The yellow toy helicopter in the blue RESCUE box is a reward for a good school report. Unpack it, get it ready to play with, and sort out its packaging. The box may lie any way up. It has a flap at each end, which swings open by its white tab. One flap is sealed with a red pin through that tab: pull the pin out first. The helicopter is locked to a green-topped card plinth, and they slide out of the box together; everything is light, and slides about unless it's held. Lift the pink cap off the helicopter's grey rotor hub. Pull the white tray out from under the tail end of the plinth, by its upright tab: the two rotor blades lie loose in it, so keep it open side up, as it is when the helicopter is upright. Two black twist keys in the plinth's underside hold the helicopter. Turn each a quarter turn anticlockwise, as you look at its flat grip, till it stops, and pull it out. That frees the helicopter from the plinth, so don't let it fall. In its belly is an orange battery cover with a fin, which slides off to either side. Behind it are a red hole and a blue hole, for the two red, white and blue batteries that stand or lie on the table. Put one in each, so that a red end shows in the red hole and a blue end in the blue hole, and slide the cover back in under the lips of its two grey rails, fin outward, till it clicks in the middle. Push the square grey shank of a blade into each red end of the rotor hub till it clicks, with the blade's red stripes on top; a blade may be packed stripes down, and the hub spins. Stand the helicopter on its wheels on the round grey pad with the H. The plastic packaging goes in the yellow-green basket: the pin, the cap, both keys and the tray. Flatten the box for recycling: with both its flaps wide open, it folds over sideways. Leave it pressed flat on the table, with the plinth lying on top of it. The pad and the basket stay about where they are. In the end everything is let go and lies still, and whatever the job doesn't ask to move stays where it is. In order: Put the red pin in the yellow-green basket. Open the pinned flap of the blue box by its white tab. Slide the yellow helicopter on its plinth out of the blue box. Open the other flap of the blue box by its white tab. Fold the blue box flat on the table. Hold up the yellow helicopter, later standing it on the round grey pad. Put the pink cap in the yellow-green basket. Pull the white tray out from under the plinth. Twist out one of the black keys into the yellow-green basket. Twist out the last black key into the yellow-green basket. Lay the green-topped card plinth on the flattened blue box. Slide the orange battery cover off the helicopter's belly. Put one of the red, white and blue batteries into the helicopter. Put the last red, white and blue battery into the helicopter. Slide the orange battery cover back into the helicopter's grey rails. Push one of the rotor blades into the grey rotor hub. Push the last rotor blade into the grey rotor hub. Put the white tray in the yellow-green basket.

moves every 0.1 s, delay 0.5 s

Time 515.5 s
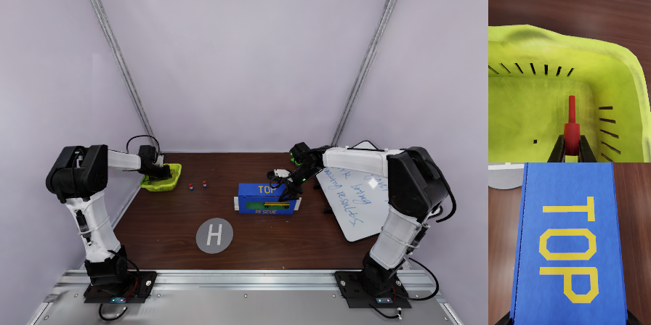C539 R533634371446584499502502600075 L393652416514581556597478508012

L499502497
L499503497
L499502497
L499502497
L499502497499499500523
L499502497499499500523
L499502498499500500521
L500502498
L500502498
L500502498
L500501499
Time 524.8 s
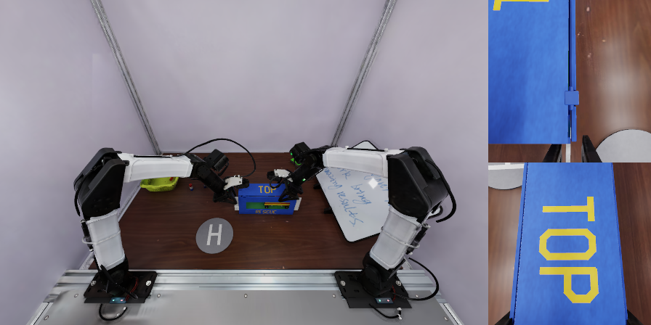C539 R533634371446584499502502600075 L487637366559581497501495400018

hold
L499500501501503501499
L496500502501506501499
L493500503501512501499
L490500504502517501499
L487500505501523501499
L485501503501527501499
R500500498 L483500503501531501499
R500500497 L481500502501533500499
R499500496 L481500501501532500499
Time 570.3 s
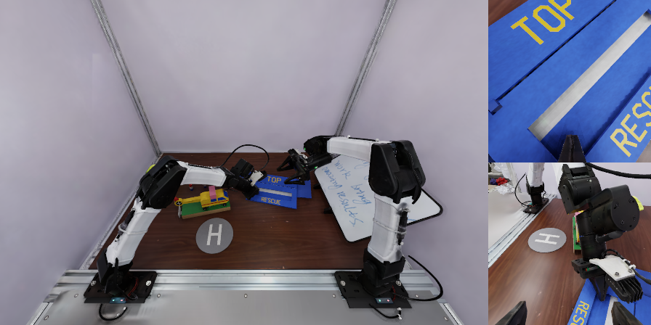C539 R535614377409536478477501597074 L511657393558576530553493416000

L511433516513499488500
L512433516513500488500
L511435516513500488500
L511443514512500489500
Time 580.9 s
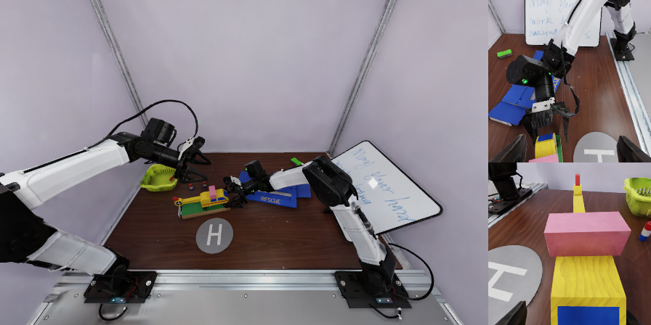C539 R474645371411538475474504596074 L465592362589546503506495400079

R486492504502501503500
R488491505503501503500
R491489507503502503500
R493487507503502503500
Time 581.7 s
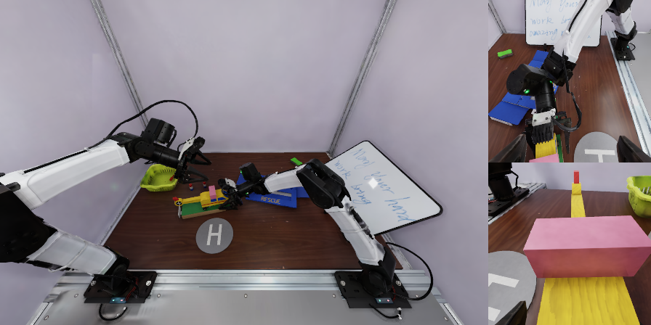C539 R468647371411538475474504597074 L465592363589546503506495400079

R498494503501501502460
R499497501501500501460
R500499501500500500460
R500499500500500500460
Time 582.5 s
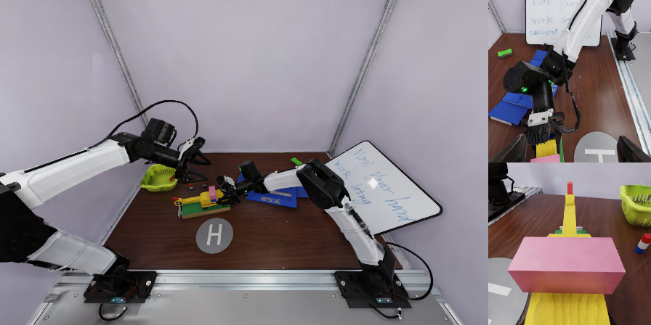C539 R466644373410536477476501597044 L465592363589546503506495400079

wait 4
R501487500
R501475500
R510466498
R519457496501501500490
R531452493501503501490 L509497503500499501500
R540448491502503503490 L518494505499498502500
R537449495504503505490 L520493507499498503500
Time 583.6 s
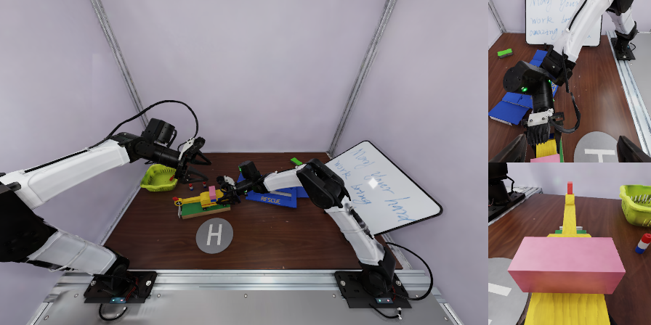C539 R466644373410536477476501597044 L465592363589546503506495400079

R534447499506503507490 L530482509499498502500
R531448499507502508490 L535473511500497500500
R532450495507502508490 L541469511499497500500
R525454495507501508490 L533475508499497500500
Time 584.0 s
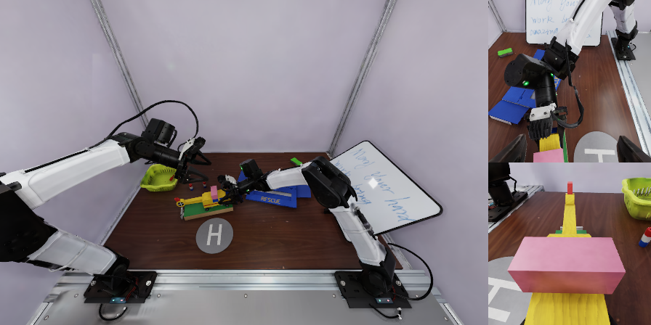C539 R471642370412541477478507597044 L466593363588547503507494400079

R526454495507501508490 L535482505500497499500
R527454496507501508490 L537488501501497499500
R533455494507501507490 L545489499503499497500
R526458495507500507490 L537487501505499496500
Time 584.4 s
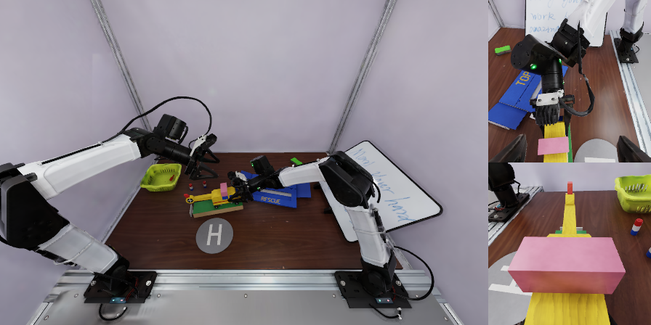C539 R481636369411542481483509598044 L474591366587550503508491401079

R529456494507500508490 L532490502507499495500
R533456491507500508490 L529493501508499495500
R534460489506500507490 L528495499508500495500
R538457489506500507490 L522497498506500496500
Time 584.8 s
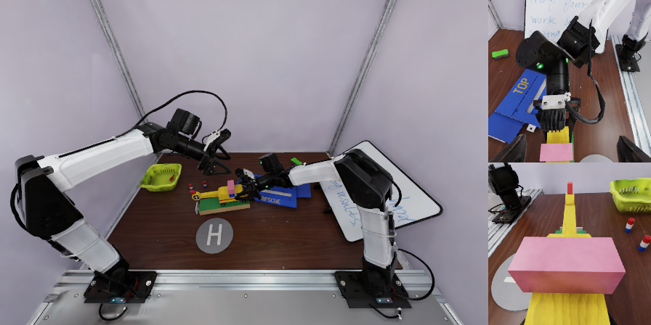C539 R489631367411542484487509599044 L485589366586551502509488401079

R538454488507499507490 L512498501504499497500
R535459486507498507490 L506496503503499498500
R534462484506497507490 L507495502503499498500
R530466483505496507490 L508497501503500498500
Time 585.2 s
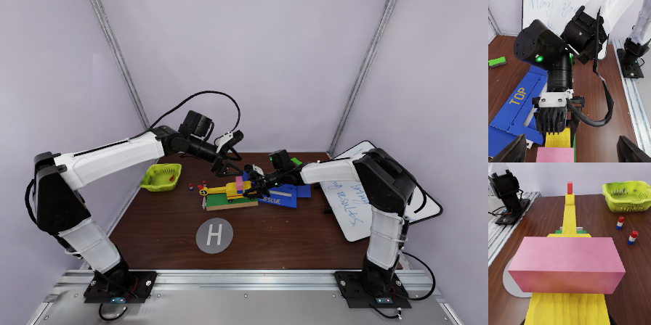C539 R498625367410542489492509599044 L495589366587549503509491401079

R527470483504495506490 L510498500503500498500
R524472483504495506490 L510498499503500498500
R518474484504495507490 L509499498
R511478484504494507490 L511500499
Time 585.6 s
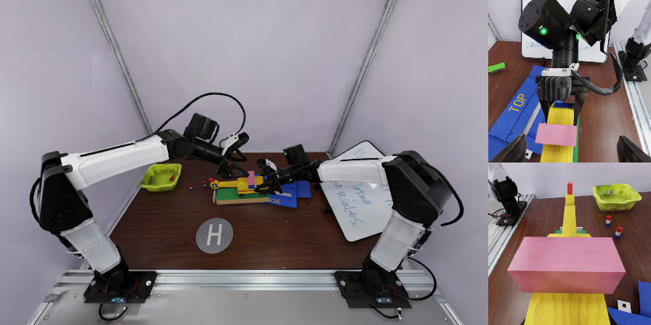C539 R508618366410543495498507600044 L498590365588548504509493401079

R506481486504493507490 L512501500
R503483487504493507490 L514501500
R502483489505493507490 L514500499
R502482489505493508490 L514498499
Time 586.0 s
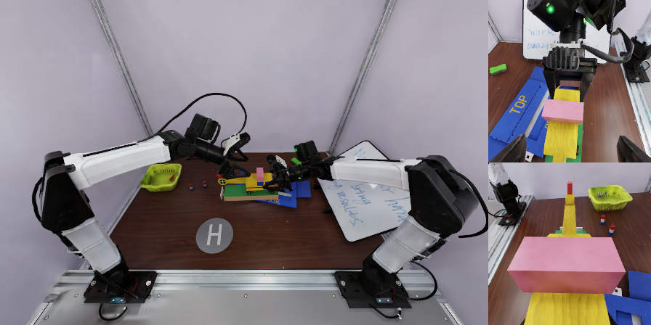C539 R516613365410543498501506600044 L499590366588547505509494401079

R502481490505493508490 L514496499502500498500
R501482490505494507490 L512494500503500498500
R499483493504495507490 L510493500503500498500
R498489495503496505490 L507489500503500497500
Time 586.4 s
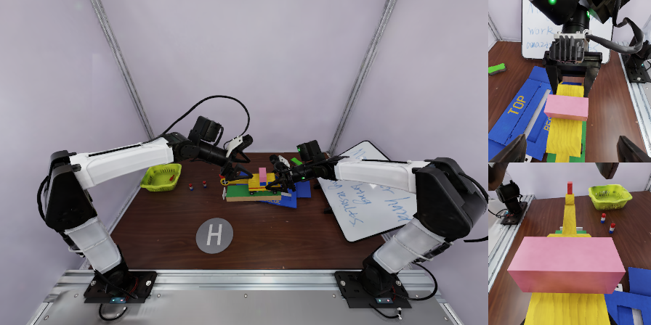C539 R518612364410544499502507600044 L501592366588548505509494401079

R498495498501497503490 L507486500504501497500
L506486499504501497500
R500503501 L506486499504501497500
R500504502 L505487499503501497500
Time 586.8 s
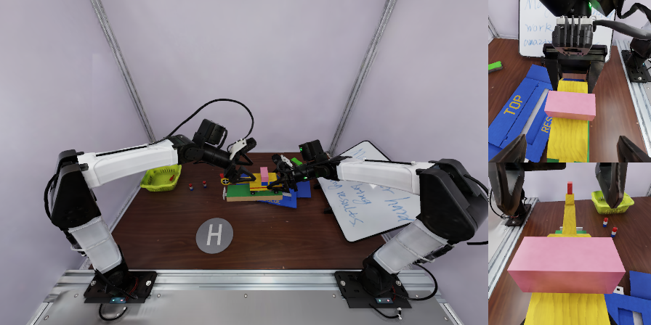C539 R519610363409541497499505600044 L504595366587549505509493401079

R500504503 L504489500503500497500
R500504502 L502493501
R500504502 L501497501
R500504502
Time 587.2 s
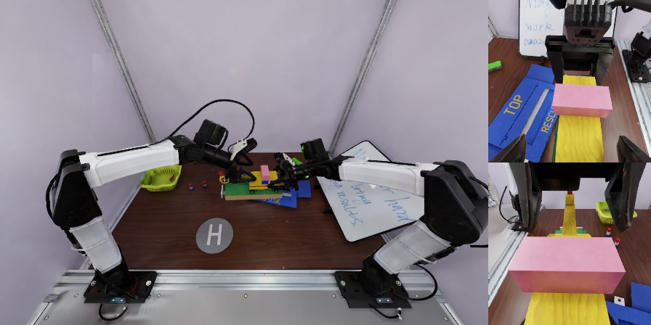C539 R519606361407536494494502600044 L504595366587549505509493401079

R500504502
R500504502
R500504502
R500503502
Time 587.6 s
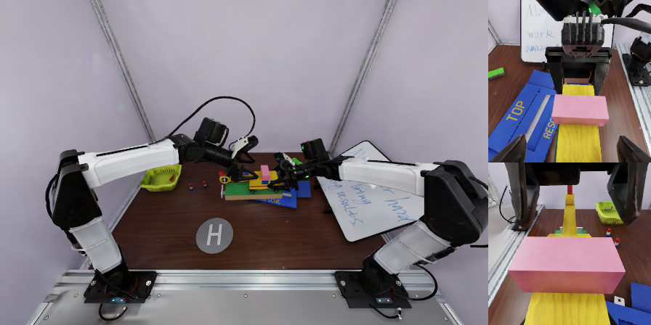C539 R519606361407536494494502600044 L505593366588547506509495401079

R500502502
hold
hold
hold
L505502497
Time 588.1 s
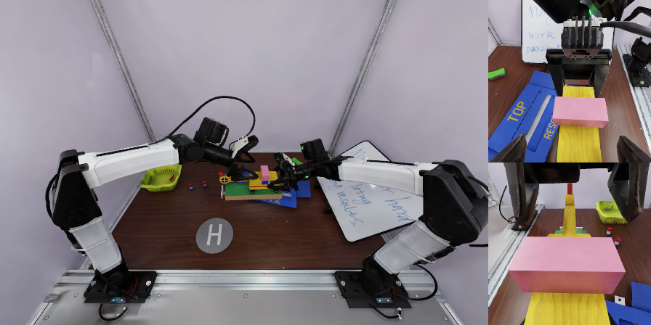C539 R519607361407537494495502600044 L506592366588546506509496401079

L510505495499501499500
L516508495
L520512496
L523518500
L524519501
L517513503
L510505504
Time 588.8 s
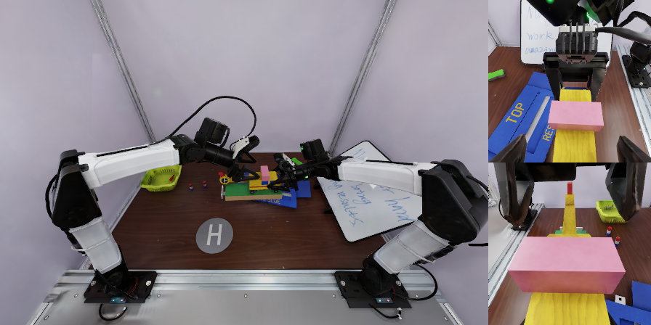C539 R519607361407537494495503600044 L507592365589546506509496400079

L504500505
L502499505
L502500504501500499460
L501501504501500500460
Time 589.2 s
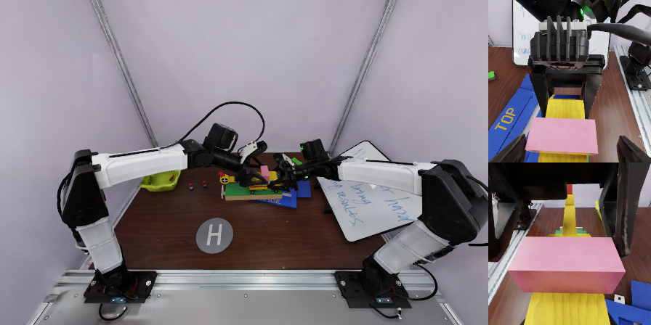C539 R519608362407537494495503600044 L513597363589546504507494400079

L501502504500500500460
R500499502 L502503497499502500460
L501502497499502500460
R499498500 L501502497499502500460
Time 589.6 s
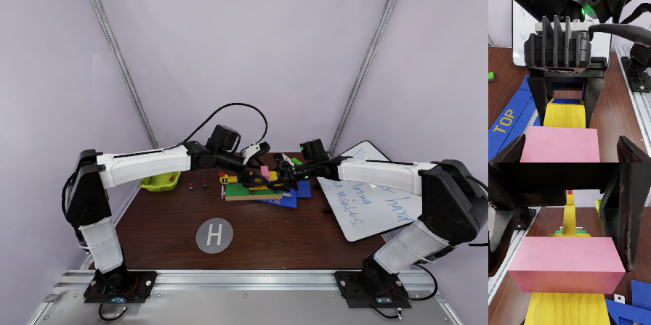C539 R519608362407537494495503600044 L515597363589546505508495400073

R499498500 L501501497
R499498500 L501501497
R499498500 L500492498
R499498500 L499483499
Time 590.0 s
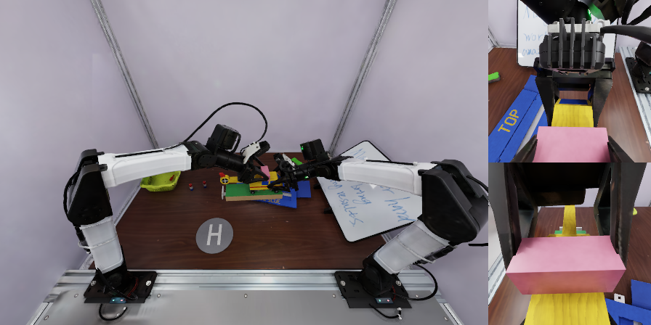C539 R519608362407537494495503600044 L515597365589546507510496401055

R499498500 L499475499
R499498499 L498467500
L499463500501502498490
L498465499501502498490
L498471499
L494483500
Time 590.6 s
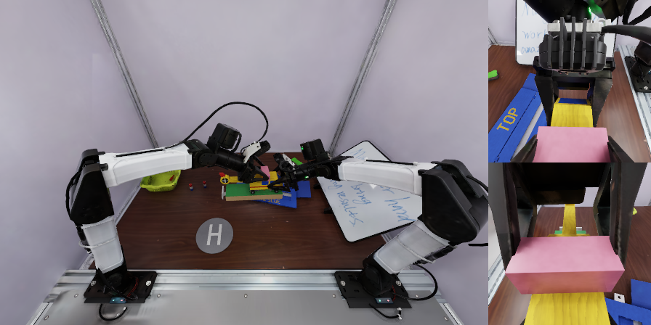C539 R519608362407537495495503600044 L515596365588547506510494401055

L494496501498499504490
L494504502498498505490
L493509502499498505490
L494508503499498504490
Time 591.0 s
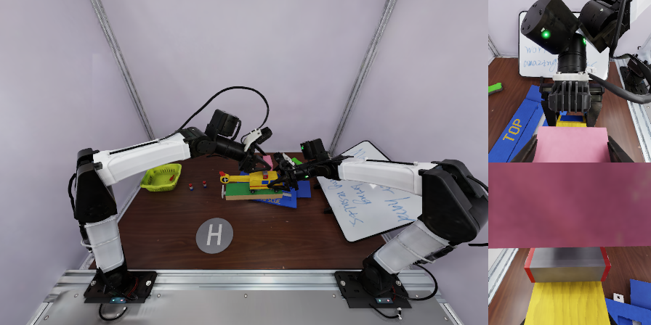C539 R519607362407537495496503600044 L516584365590543505507496400055

L482508511499495504490
L469509520499493505490
L458511526498491505490
L459509523499492505490
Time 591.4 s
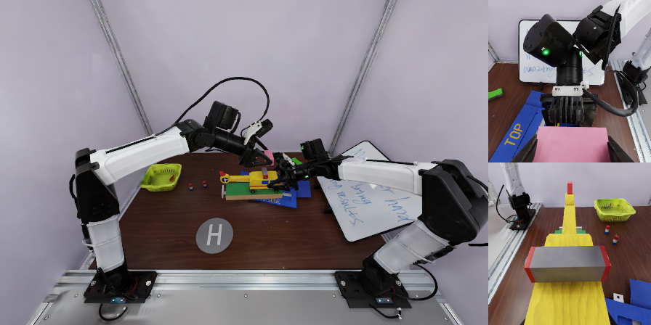C539 R519607362407537495496503600044 L516579364590543503506495400055

L457503519500492504490
L457499515501494504490
L453501515501493505490
L459501513501494504490
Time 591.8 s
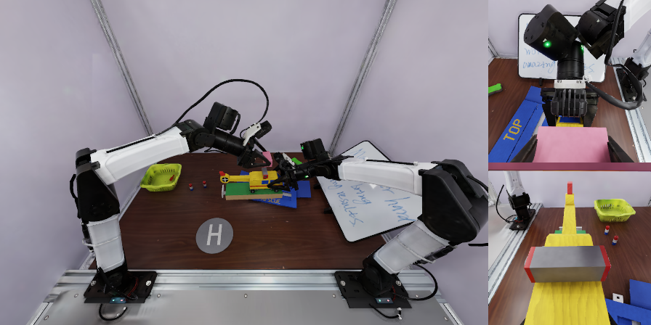C539 R519607362407537495496503600044 L515581365590544503507494400055

L457506515501493506490
L458509514501494507490
L453512515500493509490
L459509512500494508490
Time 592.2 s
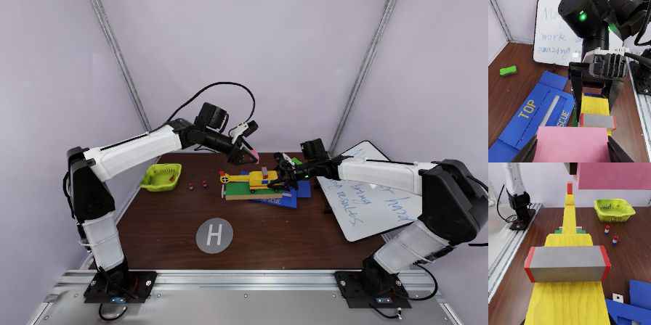C539 R519607362407537495496503600044 L503585374587549510517491402055

L457510512501494508490
L457511511502494509490
L452514512502493511490
L458511509502494510490
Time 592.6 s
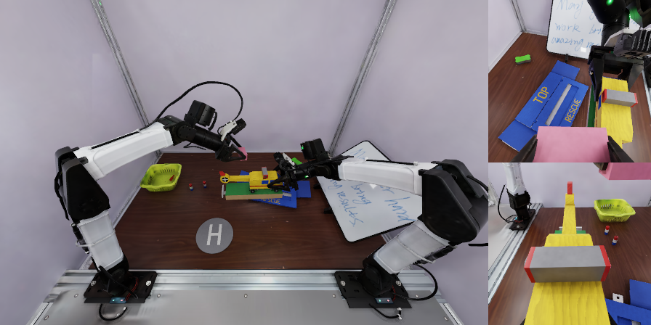C539 R519607362407537495496503600044 L493586381584553516524492403055

L455513511502493511490
L454516511502493512490
L450519513502492513490
L456516509502493512490
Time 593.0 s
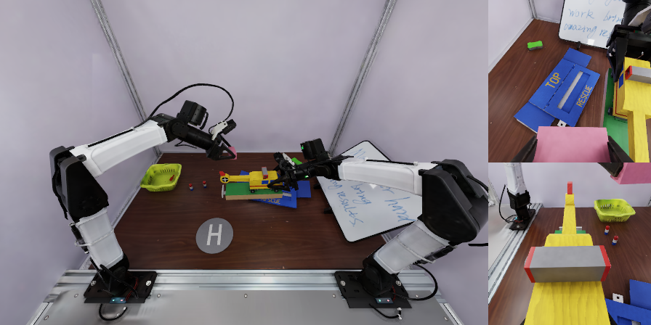C539 R519607362407537495496503600044 L483590386579558520529493405055

L454517509503493512490
L454517508503494512490
L450520510503493513490
L456515508503494512490
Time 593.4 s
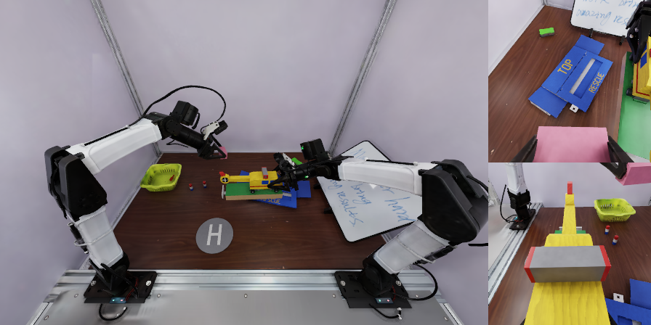C539 R519608362407537495496503600044 L473593391574563524535495406055

L455516508503494512490
L454518506503494513490
L450522507502494513490
L456519504502494512490
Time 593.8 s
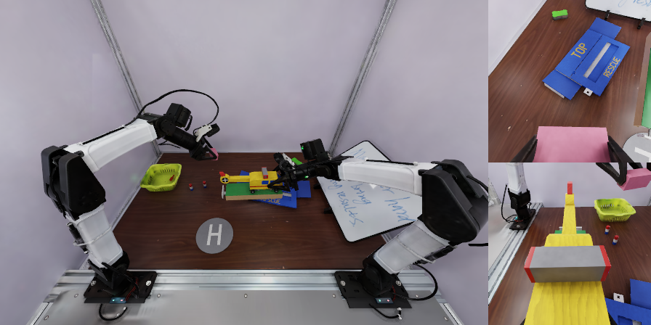C539 R519608362407537495496503600044 L462598396568568529540499408055

L455517505503495512490
L455518505503495512490
L451520507503495512490
L457516506503495511490
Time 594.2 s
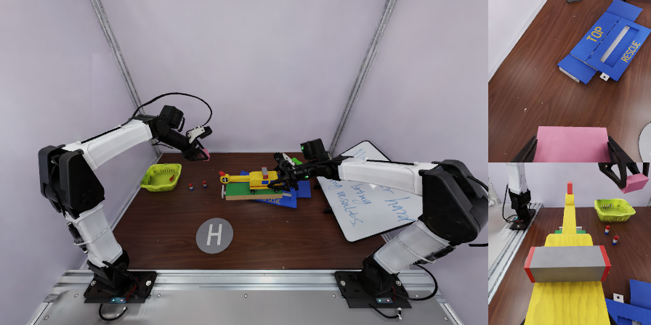C539 R519607362407537495496503600044 L452602400561572533544504410055

L456516507504496511490
L457518508505496511490
L453523509505496511490
L459520507504496510490
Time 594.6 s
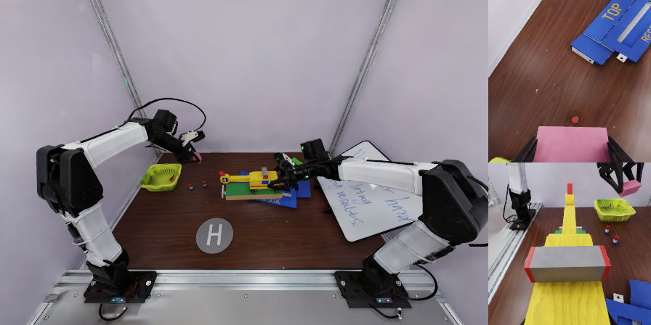C539 R519607362407537495496503600044 L441608403554576536548508412055

L457518509504496510490
L457519509504497510490
L453524510504497511490
L459526507502497510490
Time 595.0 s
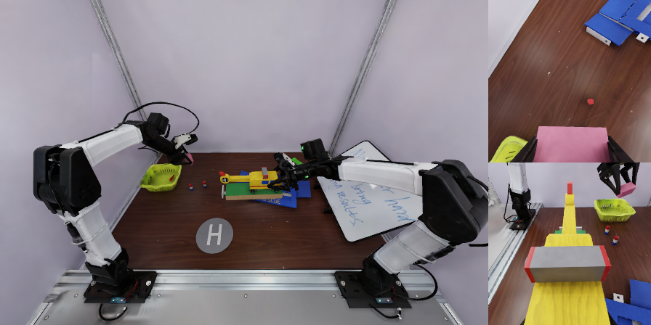C539 R519607362407537495496503600044 L432611406548579539550512414055

L458528507501497510490
L458529507501497509490
L454531508502497509490
L459528506501497508490
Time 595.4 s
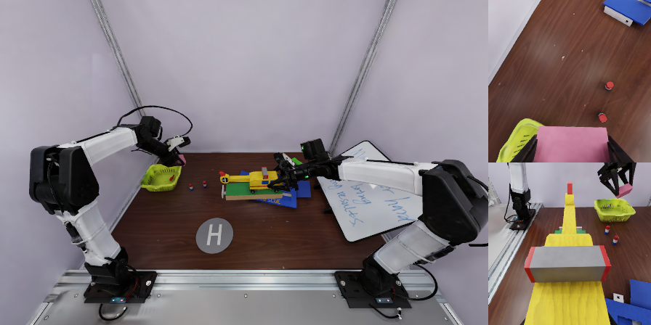C539 R519607362407537495496503600044 L420616409542579544552519417055

L458528506501497508490
L459527506502498508490
L455529507502498509490
L461527504501498508490
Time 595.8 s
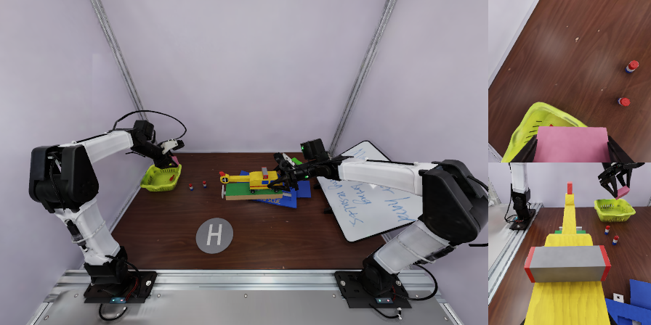C539 R519607362407537495496503600044 L409621412537580547553523418055

L460528504501498507490
L462530504501498507490
L463531504501498507490
L469534504500498506490
